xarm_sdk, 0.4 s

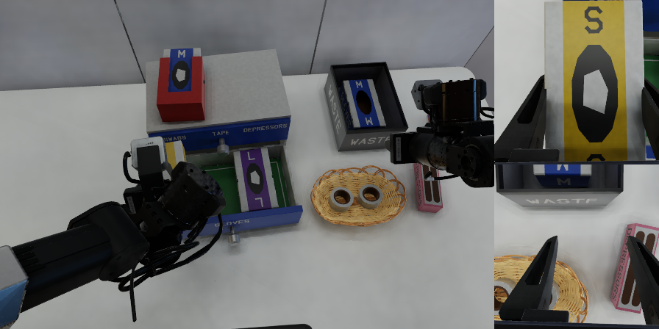R 378 -317 116, 59 -5 -80, 0 -100 6, 60. L 316 113 134, 77 10 -63, 14 -99 1, 68. Camera 43 -8 686, 47 -2 -88, -5 -100 0
right.set_servo_cartesian([378.0, -316.6, 116.0, 175.8, -36.2, 2.5])
right.set_gripper_position(526)
left.set_servo_cartesian([316.4, 112.7, 133.9, 179.5, -51.3, 8.1])
left.set_gripper_position(595)

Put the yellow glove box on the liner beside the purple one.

right.set_servo_cartesian([392.2, -367.0, 108.8, 176.6, -39.2, -0.6])
left.set_servo_cartesian([322.1, 94.9, 132.0, 179.4, -51.8, 7.1])
left.set_gripper_position(495)
